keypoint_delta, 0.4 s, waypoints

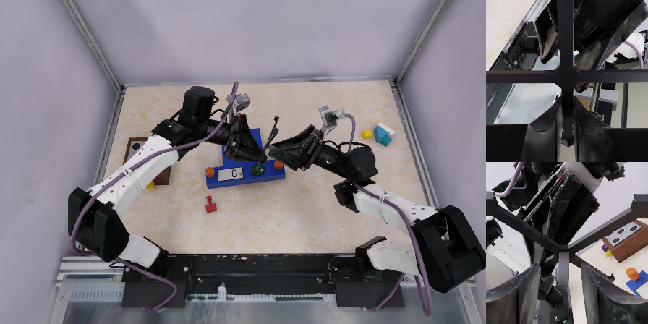R 54 653 405, -90 -30 33, 8 62 78, 40. L 18 652 385, 96 27 -10, 25 -95 -17, 10. Camera 967, -4 87 49, 100 4 0

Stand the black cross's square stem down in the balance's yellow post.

R547529485495519517504515508 L474490509498511503503492500
